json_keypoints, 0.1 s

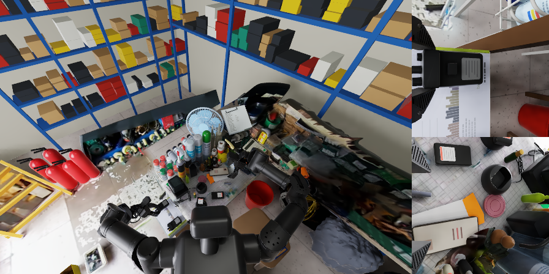R 523 -183 140, 5 44 -90, 100 -10 0, 94. L 381 379 -147, 32 -44 -84, -80 -60 1, 56. Camera -104 25 1255, 66 -4 -75, -6 -100 0
{"right": {"points": [518.0, -236.6, 247.2, 466.5, -177.8, 139.6, 580.4, -189.0, 139.9]}, "left": {"points": [342.1, 431.9, -46.7, 350.6, 356.5, -147.1, 411.1, 401.9, -147.6]}}

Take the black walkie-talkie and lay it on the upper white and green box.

{"right": {"points": [529.4, -250.8, 245.6, 477.2, -193.0, 137.7, 591.8, -203.0, 138.2]}, "left": {"points": [342.6, 431.8, -48.2, 368.2, 368.8, -148.6, 395.5, 389.5, -148.8]}}
